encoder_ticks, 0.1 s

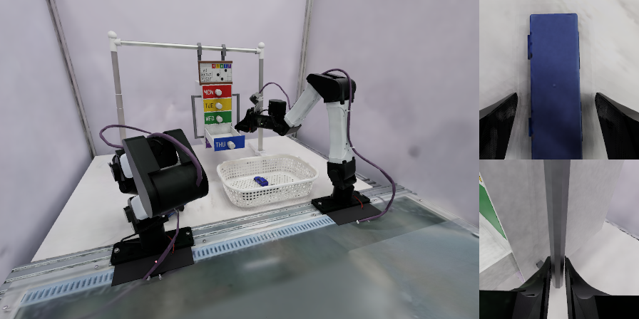R joints 18 103 49 56 -27 0, 452 -83 183, 71 70 3, 70 -72 1, 12. L joints 20 36 10 -37 49 56, 160 248 27, 54 -60 -59, -75 -66 0, 81. Camera -499 243 456, 86 -30 -40, -33 -94 0
2248,3220,2601,2689,1741,2048,12,2273,2457,2166,1626,2602,2689,81

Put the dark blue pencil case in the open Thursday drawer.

2248,3220,2601,2689,1741,2049,0,2272,2467,2166,1633,2593,2682,82
